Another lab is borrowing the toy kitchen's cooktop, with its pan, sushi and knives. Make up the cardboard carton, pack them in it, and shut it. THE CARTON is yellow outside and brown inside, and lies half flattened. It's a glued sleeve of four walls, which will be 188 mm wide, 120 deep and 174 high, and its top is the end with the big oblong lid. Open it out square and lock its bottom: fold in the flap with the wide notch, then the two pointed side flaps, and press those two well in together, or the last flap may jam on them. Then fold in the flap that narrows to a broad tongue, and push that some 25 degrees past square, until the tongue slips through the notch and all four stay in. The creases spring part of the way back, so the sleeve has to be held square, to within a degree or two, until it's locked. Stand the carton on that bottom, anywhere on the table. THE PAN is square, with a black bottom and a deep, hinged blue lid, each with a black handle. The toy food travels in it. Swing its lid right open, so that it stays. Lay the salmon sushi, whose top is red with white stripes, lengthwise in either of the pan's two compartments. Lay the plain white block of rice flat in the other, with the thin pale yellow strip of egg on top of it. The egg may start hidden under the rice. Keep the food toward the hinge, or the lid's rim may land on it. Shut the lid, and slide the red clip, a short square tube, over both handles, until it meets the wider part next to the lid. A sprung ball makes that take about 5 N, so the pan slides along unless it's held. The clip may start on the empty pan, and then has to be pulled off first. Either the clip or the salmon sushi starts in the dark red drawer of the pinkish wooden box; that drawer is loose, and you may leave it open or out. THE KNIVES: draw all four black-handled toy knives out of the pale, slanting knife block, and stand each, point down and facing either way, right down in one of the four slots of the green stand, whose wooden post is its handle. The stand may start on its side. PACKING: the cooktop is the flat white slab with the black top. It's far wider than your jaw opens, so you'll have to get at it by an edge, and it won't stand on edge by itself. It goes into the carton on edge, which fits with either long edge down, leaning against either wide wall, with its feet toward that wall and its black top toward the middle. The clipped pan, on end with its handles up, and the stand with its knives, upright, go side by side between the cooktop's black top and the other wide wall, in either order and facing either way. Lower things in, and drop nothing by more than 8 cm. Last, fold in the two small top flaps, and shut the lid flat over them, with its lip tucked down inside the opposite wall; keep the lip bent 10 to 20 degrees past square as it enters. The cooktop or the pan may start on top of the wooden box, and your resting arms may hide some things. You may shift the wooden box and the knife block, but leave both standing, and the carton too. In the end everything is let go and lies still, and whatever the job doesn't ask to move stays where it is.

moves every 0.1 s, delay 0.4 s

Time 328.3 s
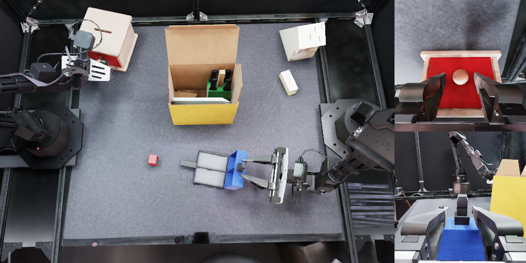C573 R525718290403484517483500401035 L418737386514575564403498523043

L500500501500499500477
L500500501500499500477
L499500500500499500477
hold
hold
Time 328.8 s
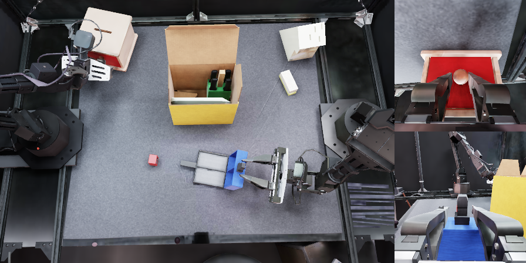C573 R525718290403484517483500401036 L418737386514575564403499523024

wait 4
R510501498503496499500 L498499492
R521503495505493497500 L495500484
R529503492511494493500 L493501477
R532502492516497491500 L492501475
R527497504516504491500 L493500475
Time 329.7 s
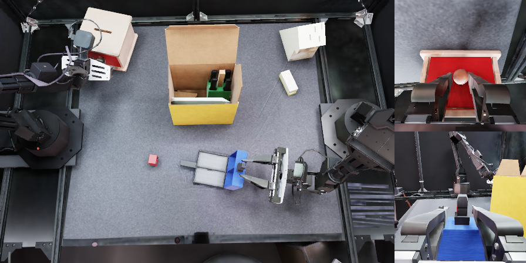C573 R525718290403484517483501401036 L418737386513575564402499521024

R521494517515510491500 L492501475
R516495528514515490500 L493501475
R514497531512516489500 L491502476
R514499532510516487505 L492502476
R515500532508516486505 L492501476
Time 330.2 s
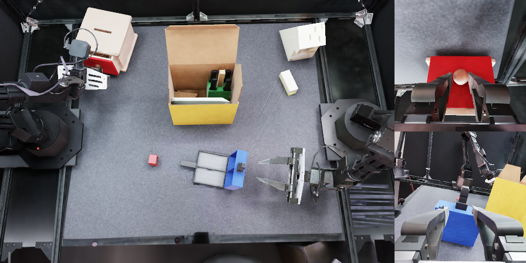C573 R536720289401492511487522403036 L416737377513575564402500520024

R515500532505517486500 L493501476
R515502532503517485500 L492502476
R514502531499517485500 L492503476
R514503531497518485500 L491503477501502502490
R513502531494519486500 L491507480506502501490
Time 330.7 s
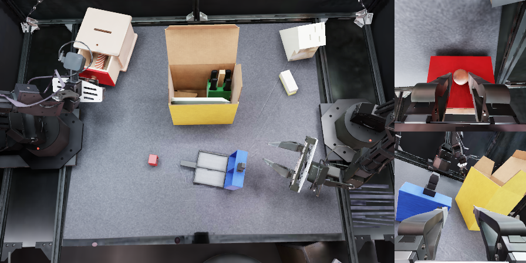C573 R542719304406505534471544415040 L414736367513575564402500520024

R507501518494512491500 L493507488505502501490
R501500506495506497500 L495504496504503503490
R498500499497502500500 L495503502502501503490
R497500497 L496502502502501502490
R497500497 L497502502502502502490
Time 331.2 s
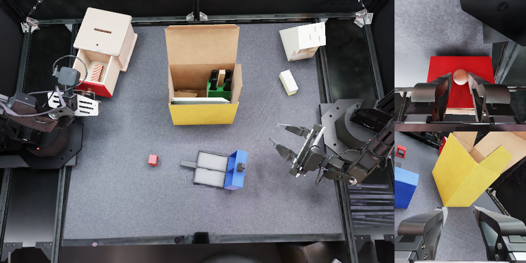C573 R549720318421524556462552424040 L412737357515574565402502520024

R497499497 L497502502502502502490
R498500498 L498501502
R498500499
hold
hold
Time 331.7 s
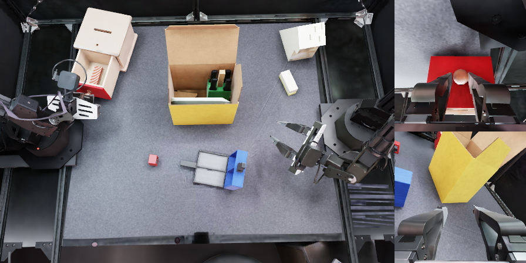C573 R549720319423527558461551423040 L411738356514573567402500521024

hold
hold
R504502508497505495500 L500502499499500501490
R508503517494511490500 L500504499497500501490
R511503522491515488500 L500505499496500501490
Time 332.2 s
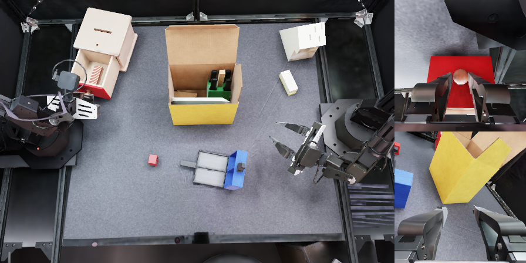C573 R549720319423528558460550423040 L411738357514573567402499522024

R511504522490516488500 L501505498496500501490
R511504520488516488500 L501503498
R511504519488516488500 L501502498
R510504518487516489505 L501501499499500500517
R511504518486516490505 L501501499499500500517
R510504518486516491500 L501501499499500500514
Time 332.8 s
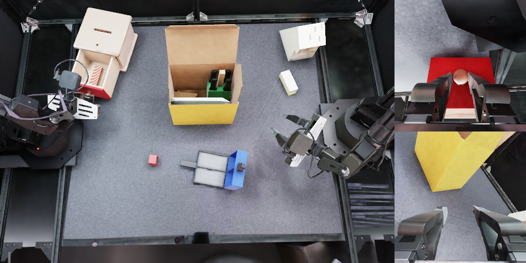C573 R552722326439544566455550426040 L411739357513575565403498522024

R510503517486516492500
R509503517485516492500
R509503517484516493500
R509503518484515495500 L501487493492499501500
R509503518484515496500 L501475487485499503500
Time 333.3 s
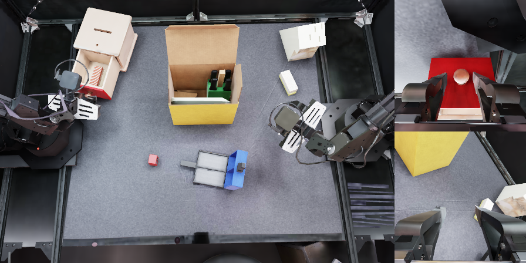C573 R557724335466565568446546430045 L411740356514575565403498523039

R509503518483516497505 L503466488481497502500
R508503519483516499505 L503463490480497502500
R508503520483516500500 L504464498479496502500
R507503520483516502500 L506465504479497501500
R507503521483516504500 L507470517480496501500
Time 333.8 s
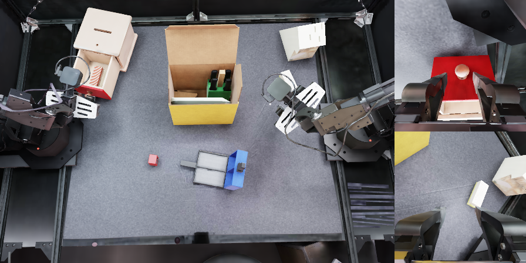C573 R562726344490581558435539435046 L411736354511582556403496525039

R507503522484516506500 L507475526481496501500
R507504523484516508500 L508483533483495501500
R506504524485516510500 L508489536484496501500
R506507526485515511500 L509504531488497500500
R505510526486515512500 L508517525493498499500
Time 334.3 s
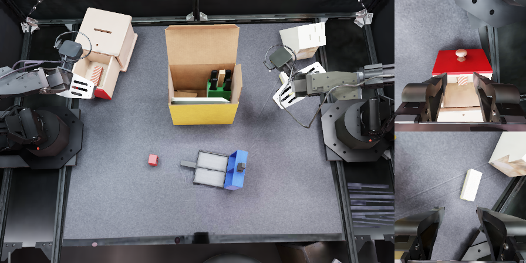C573 R568728354504593536421525444049 L411723356503596529403496525039

R502507518491510509500 L507514514497499498500
R498511511493506505500 L506513509
R496515505493502501500 L505513506
R497518505493502500500 L504515504
R497515506494502500500 L503513503
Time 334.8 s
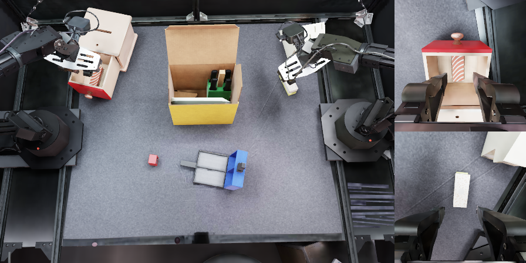C573 R572732364500599513408505461049 L412726368499600508402497522039

R496510505496501500500 L502510502
R496504504 L502508502
R495501503 L501507502
R495499503 L501507501
R495499503 L502506502
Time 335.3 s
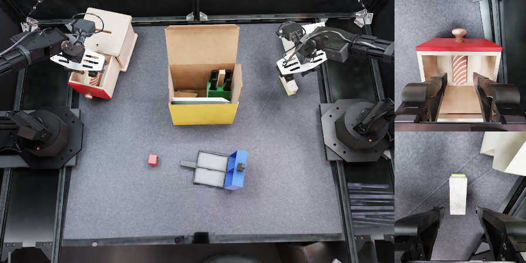C573 R573739366501600503406502465049 L413732370500600508402498522039

R496499503 L502506502
R495498502 L502506502
R497499501 L501503501
R498499501
hold
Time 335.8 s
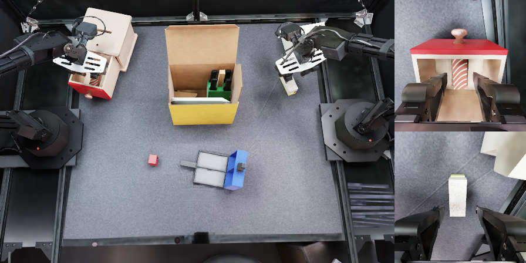C573 R573740366502600501406502465049 L414736371500600508402498522039

L501498501
hold
L501498501
hold
hold
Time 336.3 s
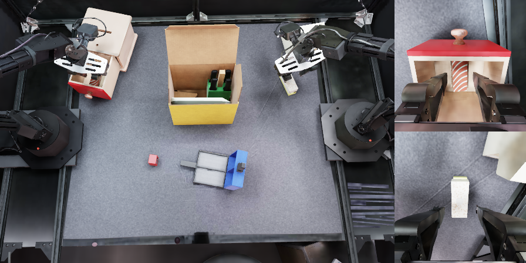C573 R572739367501600502406501465049 L414737371500600508402498522039

hold
hold
hold
R500506500
R500511500
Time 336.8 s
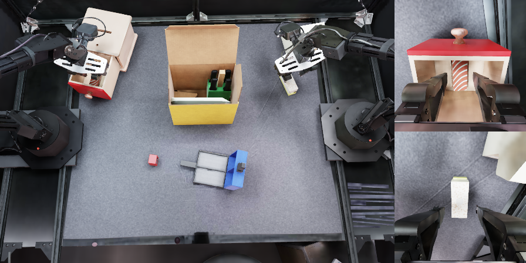C573 R572739367500600502406501465049 L414737371501600509402499522039

R501513499
R503513497
R505514495
R505513495
R505513495
R505511494
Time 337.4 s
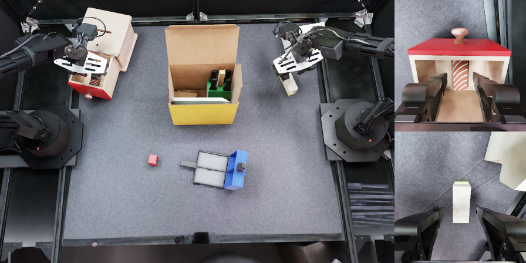C573 R571741368499600503406500465049 L414737371501600509402499522039

R505510495
R504509494
R504508494
R505506495
R504505495
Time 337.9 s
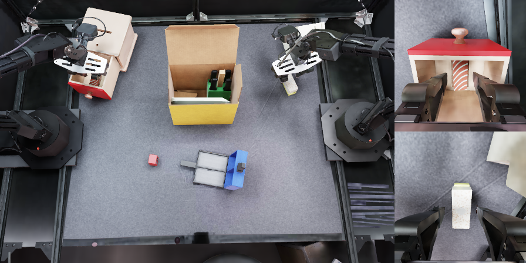C573 R571745368499600503406500465049 L414737371501600509402499522039

R504504495
R504503495498500499460
R505504494498500499460
R504503496499500499465
R503502497499500499471
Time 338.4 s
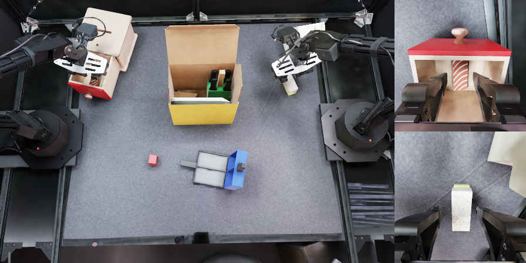C573 R571746368499600503406500465049 L414737371501600509402499522039

R503502497499500499471
R503502497499500499471
R504502497
R502500498
R502500497
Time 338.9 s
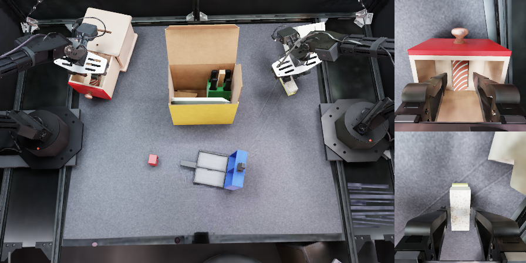C573 R571746368499600502406500465030 L414737371501600509402499522039

R502500498
R502501498
R502501498
R502501498
R502501498
R503501498
R502500498
R502500499
R502501498
hold
R502501499
R501490500
R500479500
R495467502501499501490
R487458507504499503490
R473448509508497506490
R462442508510495508490
R455438503511493511490
R454437499511493512490
R456436496511494513490
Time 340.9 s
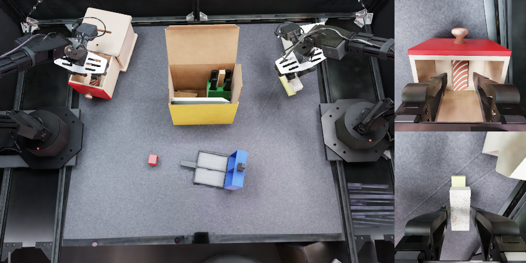C573 R572737366501600501407501464030 L414737371501600509402499522039

R457435492511494513490
R460435488510494514490
R462434484509494515490
R464433480508494516490
R466434476507493516490
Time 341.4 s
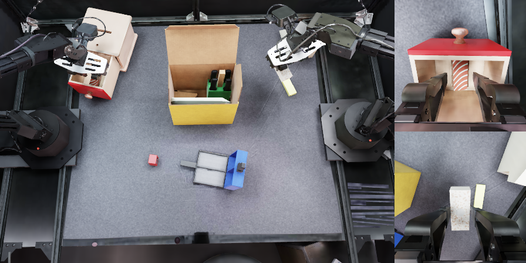C573 R556714365488598513410494456030 L414737371501600509402499522039

R464438470506491514490
R463441466505489513490
R465453465503488510490
R467466468502489507490
R467475470500489505490
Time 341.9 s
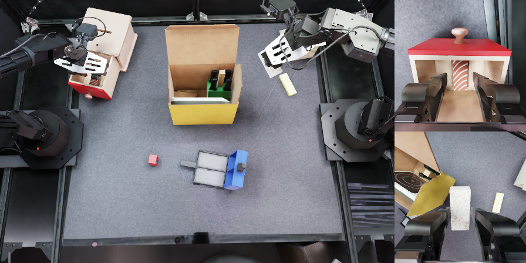C573 R543690355469593520417483447030 L414737371501600509402499522039

R476481479500493504490
R476490479500492502490
R473497476500491500490
R468501470500488499490
R475498478500491501490
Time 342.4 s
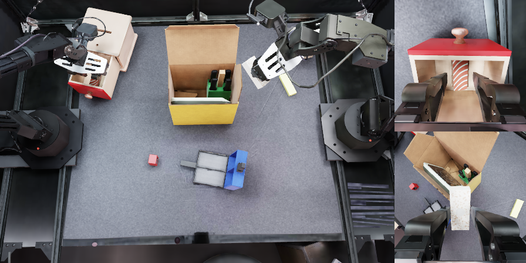C573 R531677341458590515428478434030 L414737371501600509402499522039

R477502479501492500490
R476507478501491499490
R472512472500489497490
R478505479500491500490
R480507481500492499490
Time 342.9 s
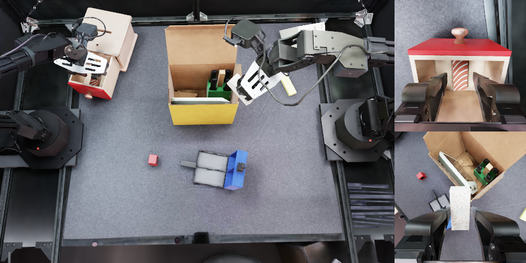C573 R522680331461592510436481426030 L414737371501600509402499522039

R479512479500491499490
R477518475500490497490
R481510480500493499490
R483510480500493499490
R483513478500491499490
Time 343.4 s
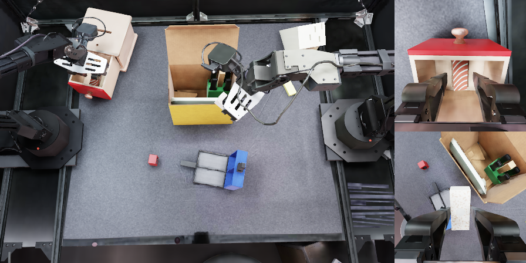C573 R515689322468594506444486418030 L414737371501600509402499522039

R481520474500490497490
R484510480499493499490
R486511480499493499490
R486514478500492499490
R485521473500491498490
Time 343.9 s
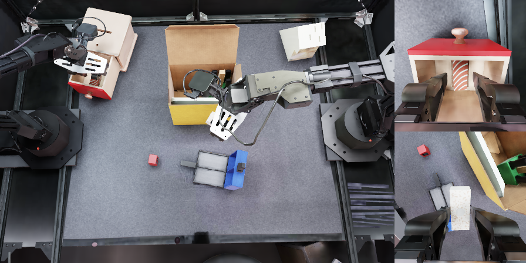C573 R511701314477597504453492412030 L414737371501600509402499522039

R487512477499493500490
R488512479499493500490
R488515479499492499490
R488521474500491498490
R490512478499493500490
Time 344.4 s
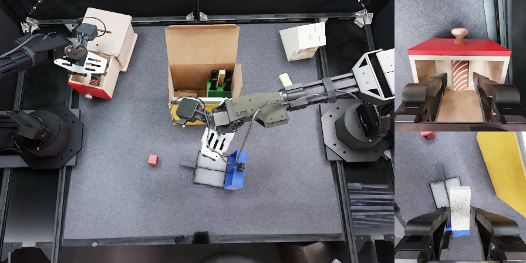C573 R508713306486599502461496408030 L414737371501600509402499522039

R491512478499493500490
R491516477499492500490
R492521475499492499490
R492513478499493500490
R492510482499495501490
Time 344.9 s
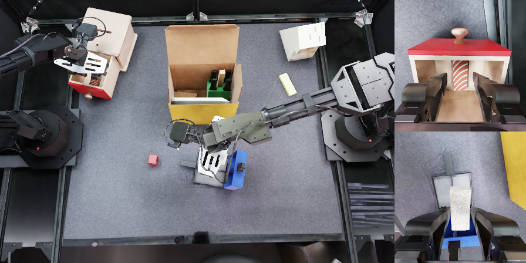C573 R507725299494600502471500404030 L414737371501600509402499522039

R491507486499497503490
R492506487499497503490
R493504487498497503490
R494502489499497503490
R494500491499498503490
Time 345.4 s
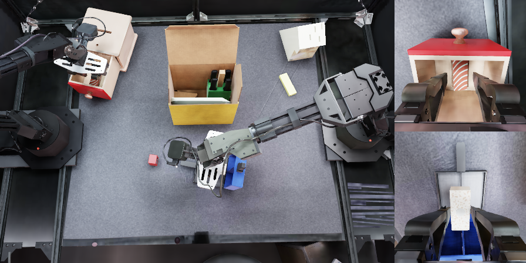C573 R508737293500600502478502402030 L414737371501600509402499522039

R495500491499498503490
R495499491499498502490
R496499491499498502490
R496499492499497502490
R495495491499497503490
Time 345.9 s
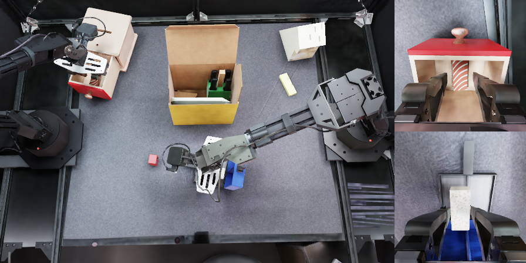C573 R507742291500600502480502402030 L414737371501600509402499522039

R495494492499498503490
R495492493499499503490
R495491494499499503490
R494490493499499504490
R494490494499499503490
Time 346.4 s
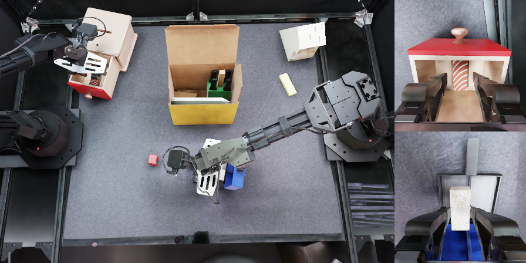C573 R507745290502600502482502402030 L414737371501600509402499522039

R494491495499499503490
R495491496
R496492497
R497493498
R497494499
R498496500
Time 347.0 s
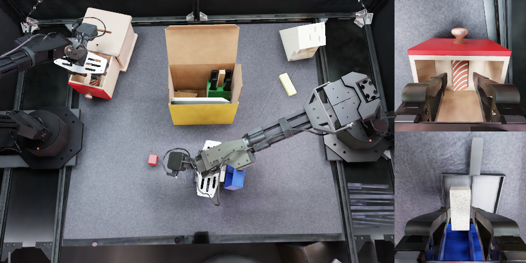C573 R507745289501600502483502402030 L414737371501600509402499522039

R499498500
hold
hold
hold
R499503501
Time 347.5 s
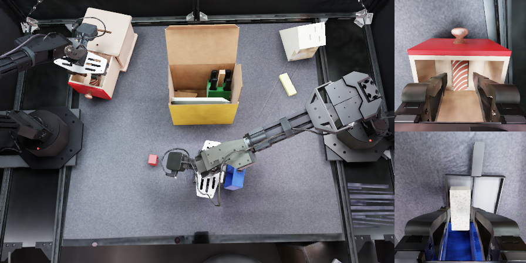C573 R506743288499600501483501401030 L414737371501600509402499522039

R497505500500501501490
R495507499
R496509499
R498512500
R500515500
R501517501
R502518501
R503515501
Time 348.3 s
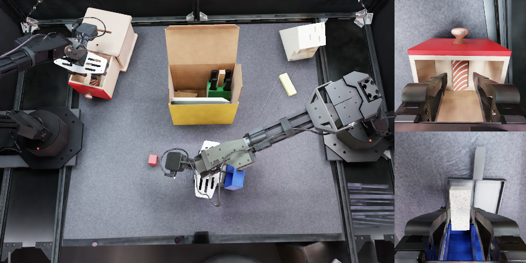C573 R505743288497600500483500401030 L414737371501600509402499522039

R506513502
R508513502
R509512501
R508511501
R507509502
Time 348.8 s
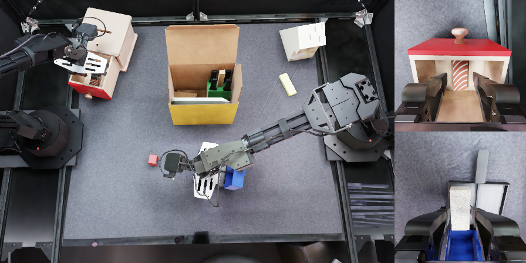C573 R504745287496600500483499401030 L414737371501600509402499522039

R506508501
R506508501
R505508501
R506508501
R504507500
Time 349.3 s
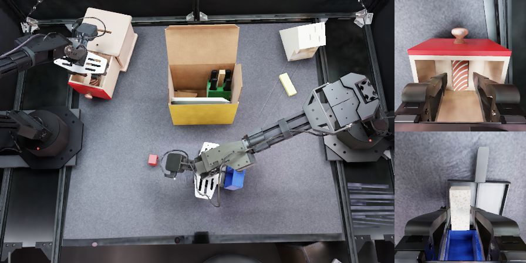C573 R505746288496600500483500401030 L414737371501600509402499522039

R504506500
R502504500
R501504501
R501502500
hold
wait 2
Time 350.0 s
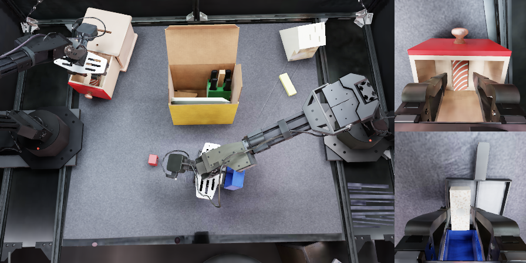C573 R506748288497600501483500402030 L414737371501600509402499522039

hold
R500500500500500501514
R501501501500500500510
R499499500500500501508
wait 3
R500488499499500502500
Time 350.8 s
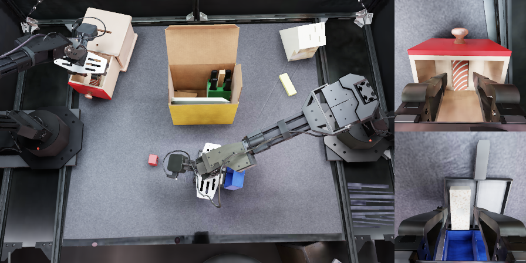C573 R506748288498600501483501402039 L414737371501600509402499522039

R500478499499500504500
R499465499498500507500
R498459499497500508500
R498456500497500510500
R498453500496499511500
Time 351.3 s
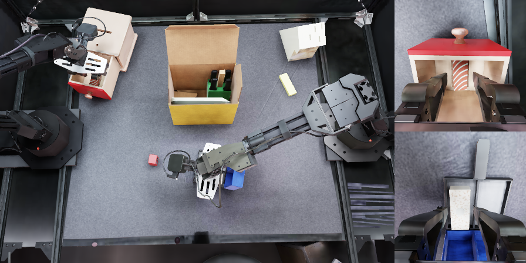C573 R506748288497600501483500402039 L414737371501600509402499522039

R498454499496499511500
R499453501496499511500
R501455504497499511500
R502454505496500511500
R510461514497501509500
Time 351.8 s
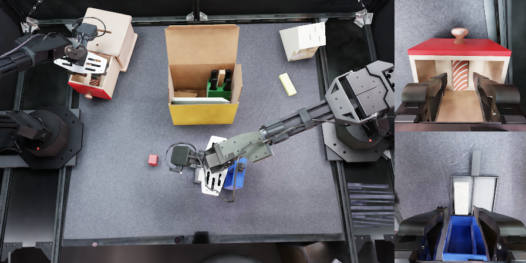C573 R506732288485599497483494402039 L414737371501600509402499522039

R517471523498503507500
R521475530499505505500
R523484533500506503500
R526491534500506502500
R527496535500506501500
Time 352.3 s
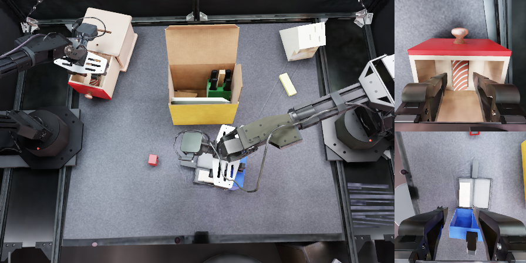C573 R509714289472596491484486402039 L414737371501600509402499522039

R517498525500505501500
R517499525500505501500
R521501528500506501500
R525500534500508501500
R516501526500506501500
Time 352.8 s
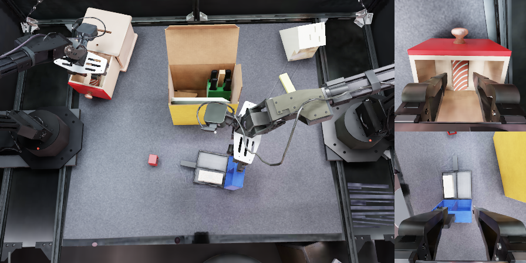C573 R519708303467594493476485404039 L414737371501600509402499522039

R517501525501506501505
R521503527501507501505
R525502533501509502500
R517503525500507501500
R517502525501508501500
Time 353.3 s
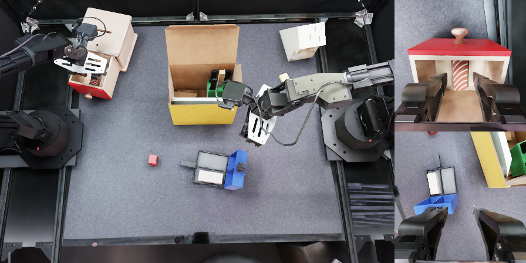C573 R528707313465594496468484407040 L414737371501600509402499522039

R521504528501509501500
R526503534501512502500
R517503525500509502500
R518504524501509501500
R521504526501511502500
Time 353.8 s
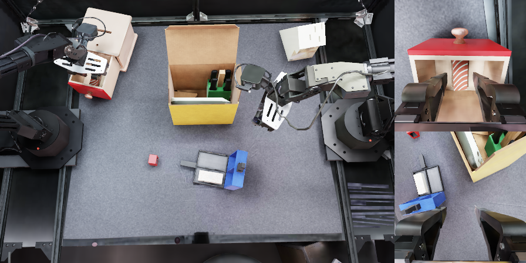C573 R536707324462593500459483411044 L414737371501600509402499522039

R525504533501513502500
R526504536502515503500 L500500500500500499507
R528505535502516502500 L501501501500500499507
R524504530502514502500
R524505530502515501500 L500502500500501500500
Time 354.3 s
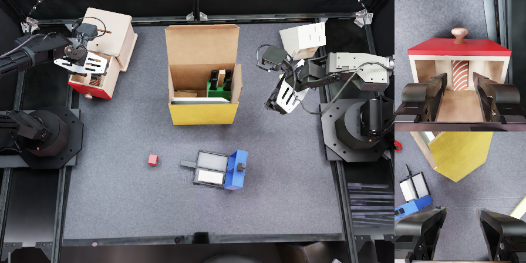C573 R546707335458591507446481418044 L414737371501600509402499522039

R525506531502516501500 L500502500
R521506528501514501500 L500502500
R522509528500515499500 L500507500
R525512530500516497500 L500513500
R521512525499514497500 L500512501
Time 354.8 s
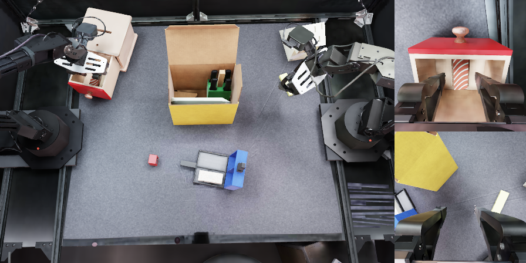C573 R556707349456587520430480432044 L414737371502600509402500522046

R520519523497513495500 L500512501
R519527523494513492500 L499514501
R517527519493511492500 L499512501
R512533513491507489500 L499509501
R507541506488503487500 L499506501
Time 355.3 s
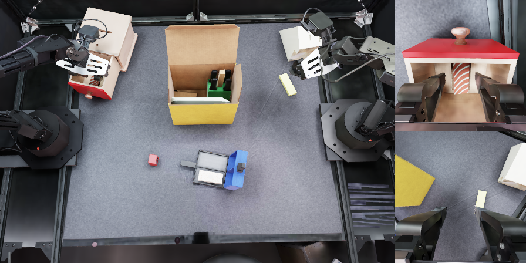C573 R566709361461587530417480449044 L414740372502600509402500522046

R504537504489501488500 L499505501
R504537503489501489500 L499503500
R503536503489501489500 L499502499
R502534503489501490500
R500521503493500493500 L498501500
